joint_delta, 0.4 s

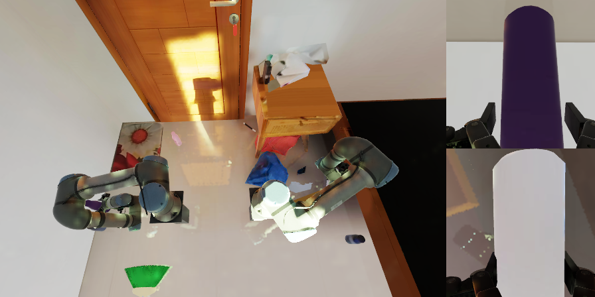R joints -151 -168 -90 -4 97 -39, 217 -863 36, 16 -6 -98, -37 -93 0, 61. L joints 9 -187 -105 80 82 183, 82 830 111, 0 85 -53, -100 0 -1, 72. Camera -196 -46 1429, 46 0 -89, -4 -100 -2

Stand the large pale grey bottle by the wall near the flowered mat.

R507527478493499507460 L502499477525501499508
